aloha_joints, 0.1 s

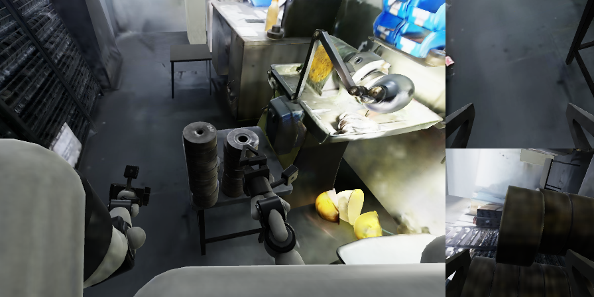R joints 37 8 -22 -129 64 -2 5, 499 -44 266, 98 18 0, 3 -18 -98, 89. L joints -12 4 26 -41 -23 -1 -15, 577 361 0, 75 10 -66, -2 -98 -18, 89. Torso joints 554. Base. Camera 64 58 724, 72 -5 -69, -3 -100 4
[-0.201, 0.062, 0.457, -0.715, -0.403, -0.021, -0.259, 0.99, 0.638, 0.144, -0.378, -2.252, 1.124, -0.042, 0.084, 0.99, 0.554, 0.000, 0.000, 0.000]

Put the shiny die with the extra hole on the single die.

[-0.201, 0.062, 0.457, -0.715, -0.403, -0.021, -0.259, 0.99, 0.634, 0.158, -0.384, -2.252, 1.231, -0.074, 0.082, 1.00, 0.554, 0.000, 0.000, 0.000]
